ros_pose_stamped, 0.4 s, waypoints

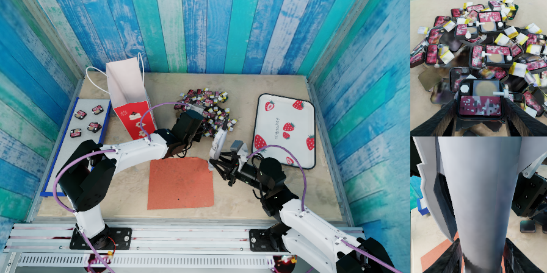R 231 -79 180, 49 86 -12, 82 -51 -26, 32. L 416 -2 95, 75 -20 -63, -30 -95 -7, 41. Camera -45 -38 839, 47 -1 -88, 1 -100 2
right_pose: {position: {x: 0.2306, y: -0.0792, z: 0.1802}, orientation: {x: -0.693, y: -0.285, z: -0.523, w: 0.406}}
right_gripper: {position: 0.0322}
left_pose: {position: {x: 0.4155, y: -0.0020, z: 0.0954}, orientation: {x: 0.889, y: -0.153, z: 0.431, w: 0.037}}
left_gripper: {position: 0.0408}

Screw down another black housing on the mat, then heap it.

right_pose: {position: {x: 0.2208, y: -0.0857, z: 0.1904}, orientation: {x: -0.677, y: -0.304, z: -0.532, w: 0.408}}
right_gripper: {position: 0.0000}
left_pose: {position: {x: 0.4519, y: -0.0148, z: 0.1028}, orientation: {x: 0.865, y: -0.103, z: 0.489, w: 0.055}}
left_gripper: {position: 0.0388}
